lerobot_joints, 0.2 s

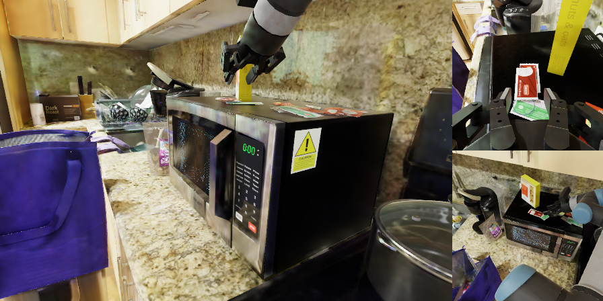R joints -210 -58 59 -84 -38 -100, 767 -68 352, 33 72 -61, 91 -41 0, 44. Camera 323 -449 349, 70 66 -28, 69 -72 3
{"j1.pos": -210.2, "j2.pos": -57.7, "j3.pos": 59.0, "j4.pos": -83.6, "j5.pos": -38.3, "j6.pos": -99.8, "grip.pos": 52}

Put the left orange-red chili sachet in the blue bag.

{"j1.pos": -208.5, "j2.pos": -57.4, "j3.pos": 62.3, "j4.pos": -89.1, "j5.pos": -38.1, "j6.pos": -97.2, "grip.pos": 52}
